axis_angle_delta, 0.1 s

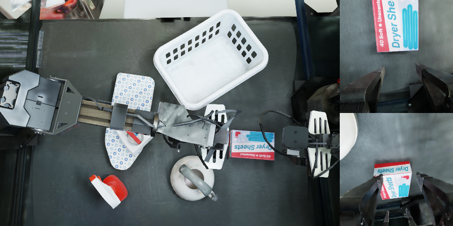R 83 145 70, -5 31 -95, -99 10 8, 50. L 107 321 70, -3 -31 -95, -100 10 0, 49. Camera 146 5 773, -19 0 -98, 1 100 -1

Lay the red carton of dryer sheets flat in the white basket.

right position: 0.1 0.2 -0.9; rotation: -0.49 -0.87 -0.06 0.1; gripper: 5.0
left position: 0.1 -0.1 -0.8; rotation: 0.18 -0.57 0.80 0.1; gripper: 5.0
